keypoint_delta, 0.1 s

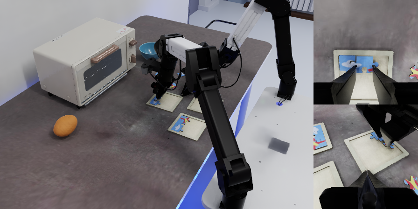R 108 743 1043, -68 58 -45, -55 0 84, 0. L 17 735 1030, -19 98 10, 43 -1 90, 28. Camera 758, 0 61 80, 100 0 0

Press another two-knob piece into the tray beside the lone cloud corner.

R503505502503506504503507504 L500503497485497493494496512
